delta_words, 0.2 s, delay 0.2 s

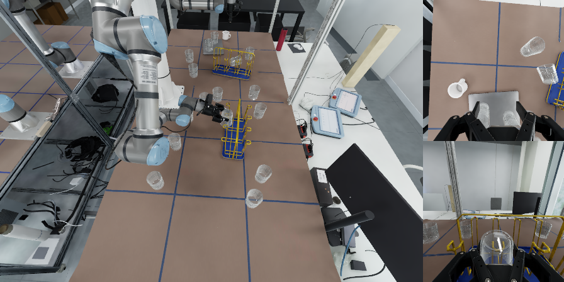R 121 849 786, 96 26 -14, -15 -1 -99, 72. L 187 773 1924, 2 100 -3, -3 -3 -100, 88. Camera 1004, 1 82 57, 100 -1 0

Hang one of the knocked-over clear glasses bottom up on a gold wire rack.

R left 4 up 2 away 2 open 15
